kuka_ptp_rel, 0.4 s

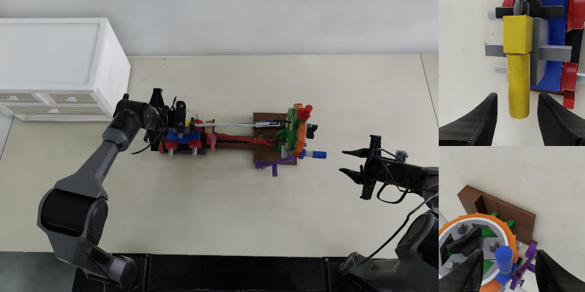R joints -36 91 -38 60 60 8, 288 -300 130, 45 59 -67, -86 10 -49, 41. L joints -13 100 -71 -2 43 83, 397 201 148, 37 -10 -92, -93 3 -37, 32. Camera -11 4 989, 37 5 -93, 2 -100 -4

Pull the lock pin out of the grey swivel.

R: PTP_REL {A1 0.03, A2 0.08, A3 -0.06, A4 0.00, A5 -0.06, A6 -0.07}
R: GRIP(41.9)
L: PTP_REL {A1 0.00, A2 0.10, A3 0.26, A4 -0.01, A5 -0.36, A6 0.02}
L: GRIP(25.0)
